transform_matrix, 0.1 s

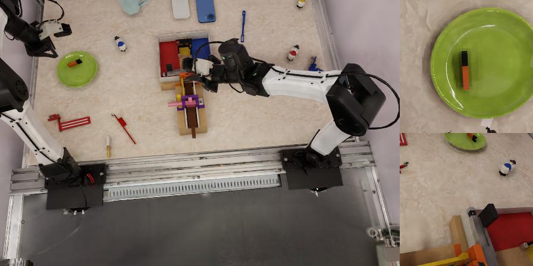R 274 -11 145, 30 83 -47, 95 -21 23, 17. L 418 452 114, 7 -19 -98, -94 -33 0, 29. Camera -143 -11 912, 28 -2 -96, -8 -100 0
right matrix: -0.089 0.950 0.299 0.274 0.515 -0.213 0.830 -0.011 0.852 0.228 -0.471 0.145; gripper: 0.017
left matrix: 0.323 -0.944 0.069 0.418 -0.925 -0.330 -0.188 0.452 0.200 -0.003 -0.980 0.114; gripper: 0.029

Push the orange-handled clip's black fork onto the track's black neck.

right matrix: -0.090 0.950 0.299 0.274 0.515 -0.212 0.830 -0.011 0.852 0.228 -0.471 0.145
left matrix: 0.321 -0.944 0.074 0.418 -0.926 -0.329 -0.185 0.451 0.199 -0.009 -0.980 0.112; gripper: 0.030
